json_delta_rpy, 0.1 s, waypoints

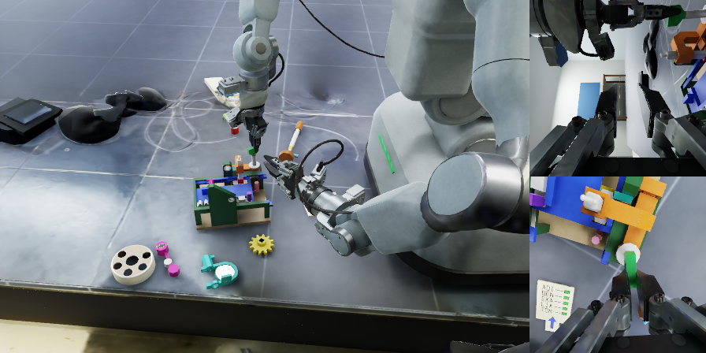R 379 -105 141, -1 0 -100, 48 -88 0, 9. L 349 58 227, 62 -79 -1, 0 0 -100, 20. Camera 368 863 873, -1 -76 -65, -100 2 0

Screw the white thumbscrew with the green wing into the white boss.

{"right": {"position": {"x": 1.4, "y": 0.4, "z": -0.8}, "rotation": {"roll": 0.2, "pitch": -0.2, "yaw": -16.2}, "grip": 0.00}, "left": {"position": {"x": -0.1, "y": 0.5, "z": 0.1}, "rotation": {"roll": 0.1, "pitch": 0.0, "yaw": 0.0}, "grip": 0.19}}
